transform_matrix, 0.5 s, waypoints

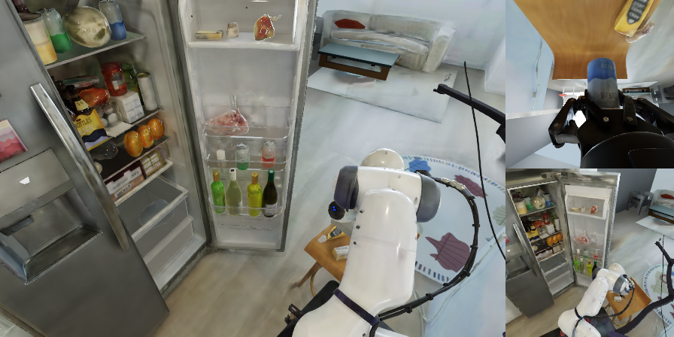R 272 -692 802, -8 -80 -59, 100 -8 -2, 66. Camera 33 238 1756, 55 -51 -66, -68 -74 0
matrix: 0.031 0.996 -0.080 0.272 0.592 -0.083 -0.802 -0.692 -0.805 -0.023 -0.592 0.802; gripper: 0.066

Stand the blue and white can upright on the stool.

matrix: 0.070 0.992 -0.104 0.248 0.578 -0.125 -0.807 -0.709 -0.813 -0.004 -0.582 0.715; gripper: 0.027
